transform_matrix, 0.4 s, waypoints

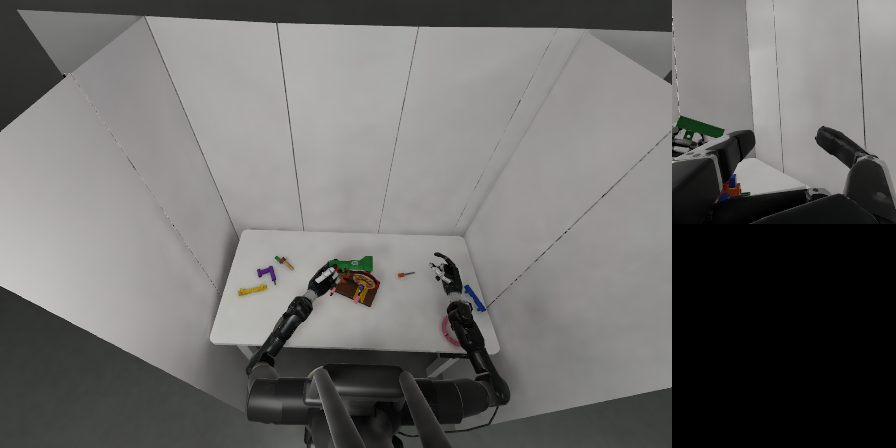R 502 -346 253, 52 78 34, 84 -53 -6, 45, tips -10 116 178, -8 184 179, -9 119 109, -35 125 113, -59 129 105. L 484 44 244, 24 -66 71, 90 -12 -41, 21, tips 7 128 179, 7 172 178, 12 121 112, 39 124 115, 64 129 106. Camera -107 55 1200, 64 -1 -77, 1 -100 1
right matrix: -0.136 0.844 0.518 0.502 -0.322 -0.533 0.783 -0.346 0.937 -0.060 0.344 0.253; gripper: 0.045; thumb: -0.010 0.116 0.178; index: -0.008 0.184 0.179; middle: -0.009 0.119 0.109; ring: -0.035 0.125 0.113; little: -0.059 0.129 0.105
left matrix: -0.357 0.903 0.238 0.484 -0.738 -0.117 -0.664 0.044 -0.572 -0.413 0.709 0.244; gripper: 0.021; thumb: 0.007 0.128 0.179; index: 0.007 0.172 0.178; middle: 0.012 0.121 0.112; ring: 0.039 0.124 0.115; little: 0.064 0.129 0.106

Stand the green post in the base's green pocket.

right matrix: -0.136 0.844 0.518 0.502 -0.322 -0.532 0.783 -0.346 0.937 -0.061 0.344 0.253; gripper: 0.052; thumb: -0.010 0.117 0.178; middle: -0.009 0.119 0.108
left matrix: -0.255 0.967 0.008 0.548 -0.278 -0.066 -0.958 0.107 -0.926 -0.246 0.286 0.272; gripper: 0.000; thumb: 0.007 0.127 0.180; index: 0.008 0.173 0.178
